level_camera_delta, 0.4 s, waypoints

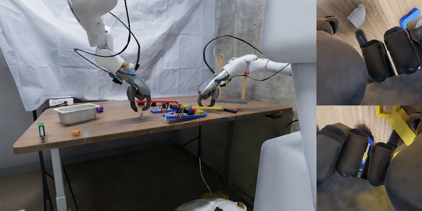R 274 203 944, 11 95 30, 96 -2 -28, 17, tips -66 -152 218, -66 -177 218, -31 -144 124, -10 -148 122, 4 -150 111. L -88 175 770, -17 96 20, 74 0 67, 28, tips -51 142 226, -49 179 226, -23 143 133, -3 147 129, 11 154 117. Camera 228, 0 20 98, 100 0 0

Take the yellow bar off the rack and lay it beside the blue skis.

R499513497499500500483i500500500 L500500500500500500502t500500500i500499500m500500500
